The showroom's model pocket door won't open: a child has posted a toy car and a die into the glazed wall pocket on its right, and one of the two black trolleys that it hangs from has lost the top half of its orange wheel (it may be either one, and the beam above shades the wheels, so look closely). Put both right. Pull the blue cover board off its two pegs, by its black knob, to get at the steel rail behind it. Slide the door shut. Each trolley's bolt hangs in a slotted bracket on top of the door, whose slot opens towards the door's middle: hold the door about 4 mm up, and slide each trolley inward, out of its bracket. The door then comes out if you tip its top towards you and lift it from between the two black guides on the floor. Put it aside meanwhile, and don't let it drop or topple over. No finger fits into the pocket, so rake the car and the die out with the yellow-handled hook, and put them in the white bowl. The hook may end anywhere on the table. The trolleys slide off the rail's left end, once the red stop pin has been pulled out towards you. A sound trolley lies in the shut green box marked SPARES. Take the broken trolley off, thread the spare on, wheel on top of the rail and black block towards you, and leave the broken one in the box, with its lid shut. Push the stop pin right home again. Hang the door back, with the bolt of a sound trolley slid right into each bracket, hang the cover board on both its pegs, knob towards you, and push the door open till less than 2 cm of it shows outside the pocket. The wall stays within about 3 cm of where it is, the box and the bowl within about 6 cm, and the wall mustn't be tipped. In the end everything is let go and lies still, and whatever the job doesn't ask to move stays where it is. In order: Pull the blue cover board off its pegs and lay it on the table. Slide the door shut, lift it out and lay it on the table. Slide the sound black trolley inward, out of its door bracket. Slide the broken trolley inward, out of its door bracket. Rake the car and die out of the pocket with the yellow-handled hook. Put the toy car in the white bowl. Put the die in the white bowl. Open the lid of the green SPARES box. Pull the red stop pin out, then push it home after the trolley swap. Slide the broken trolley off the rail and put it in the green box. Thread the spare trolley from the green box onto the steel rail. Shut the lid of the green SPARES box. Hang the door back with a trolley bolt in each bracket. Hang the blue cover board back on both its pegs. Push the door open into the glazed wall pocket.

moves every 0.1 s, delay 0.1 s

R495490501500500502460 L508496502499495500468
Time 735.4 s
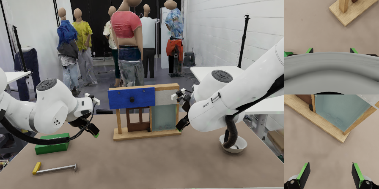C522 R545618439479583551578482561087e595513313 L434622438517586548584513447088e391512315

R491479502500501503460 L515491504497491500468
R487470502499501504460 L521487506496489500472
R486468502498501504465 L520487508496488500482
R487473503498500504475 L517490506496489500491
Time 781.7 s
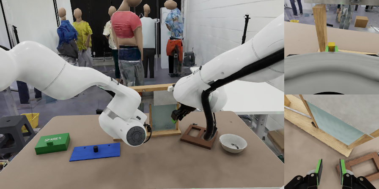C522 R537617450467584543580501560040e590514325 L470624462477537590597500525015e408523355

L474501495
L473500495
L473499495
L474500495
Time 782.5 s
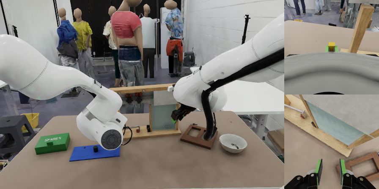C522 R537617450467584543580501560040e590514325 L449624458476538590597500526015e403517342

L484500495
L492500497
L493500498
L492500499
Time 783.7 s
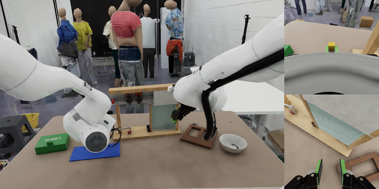C522 R537617450467584543580501560040e590514325 L438624456476537590597500525016e402515336

hold
hold
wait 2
L505499501
L511497502
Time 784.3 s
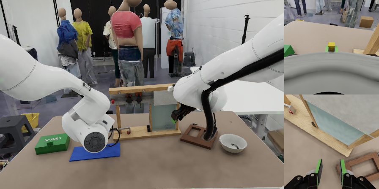C522 R537617450467584543580501560040e590514325 L437624456477537590597500525016e402515335

L519491504
L521487505
L525487505
L527490505
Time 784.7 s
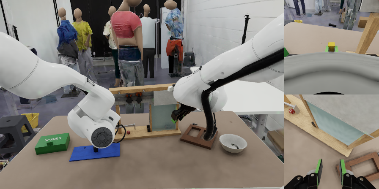C522 R537617450467584543580501560040e590514325 L445620457477537590597499525016e402515336

L530495506
L530499507
L530501506
L530500505
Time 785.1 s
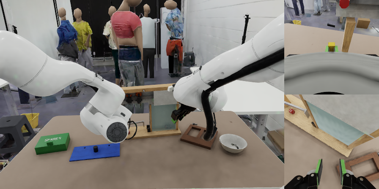C522 R537617450467584543580501560040e590514325 L457618460477538590597499525016e404517342

L528499504
L526500504
L525501505500501500490
L525500506500502500490
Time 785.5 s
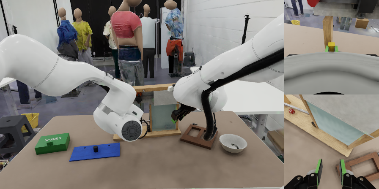C522 R537617450467584543580501560040e590514325 L469618462478538590597499525016e407520349

L526499509500504501490
L527499512500505501490
L529500513500506500490
L529501513500506500490
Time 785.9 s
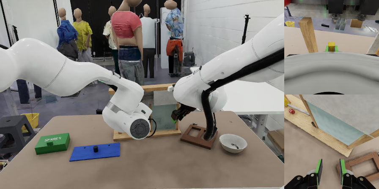C522 R537617450467584543580501560040e590514325 L480618465483537591598499518016e409524355

L530500511500505500490
L531500510500504500490
L526501507
L519502506500502501490
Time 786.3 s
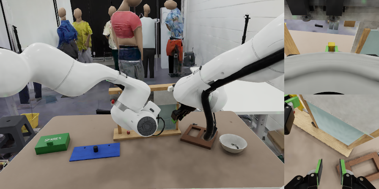C522 R537617450467584543580501560040e590514325 L492618470490537592599499511016e412528361

L509507503
L503511501
L499514500
L499513499
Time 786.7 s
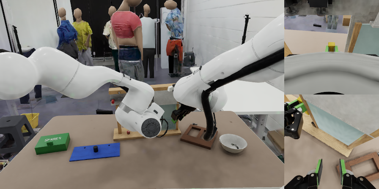C522 R537617450467584543580501560040e590514325 L496622471491538592600500510016e414531364

L490507497501498500490
L482501495
L475498492500497500490
L471498491500497500490
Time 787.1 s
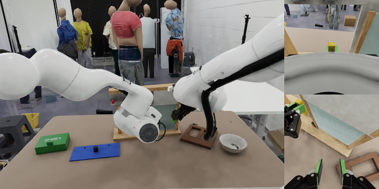C522 R537617450467584543580501560040e590514325 L491625470489537592599500512016e414531364

L470500489500495500490
L471501487500494500490
L472499486500494500490
L473499487500494500490
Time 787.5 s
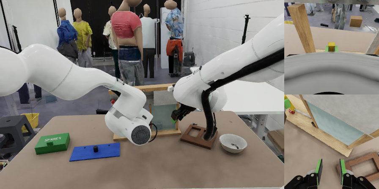C522 R537617450467584543580501560040e590514325 L479625465482537591598499519016e411526358

L473499490500495500490
L475499492500497500490
L474500493
L473500494499499500490
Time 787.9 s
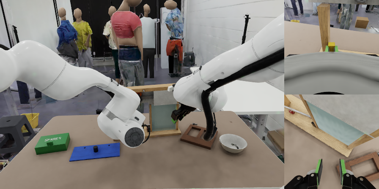C522 R537617450467584543580501560040e590514325 L468625462477537590597499525016e409522353

L474499496
L476499496
L479500496
L481500495
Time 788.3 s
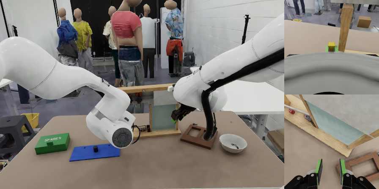C522 R537617450467584543580501560040e590514325 L457625460476538590597499526016e406519347

L493497498
L502495499
L505488500
L502482500
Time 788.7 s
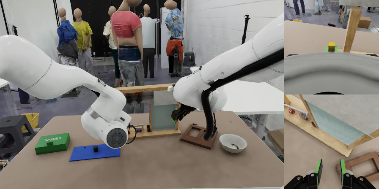C522 R537617450467584543580501560040e590514325 L455623460477537590597499526016e405518344

L499478497
L499480493
L496488485
L496492480
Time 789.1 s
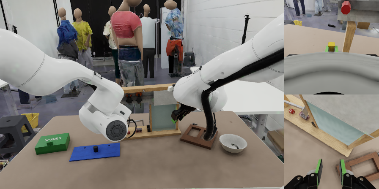C522 R537617450467584543580501560040e590514325 L455615458477537590597499526016e404516337

L496495480
L497495483
L498497491
L499498492
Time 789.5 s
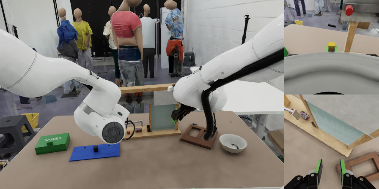C522 R537617450467584543580501560040e590514325 L453613451477537590597499526016e404514329

L499497492
L498497490
L498496491
L499499494
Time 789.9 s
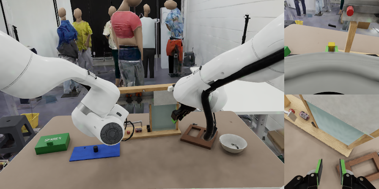C522 R537617450467584543580501560040e590514325 L453612448477537590597499526016e403513326

L499499495
L499498494
L499497492
L499497492
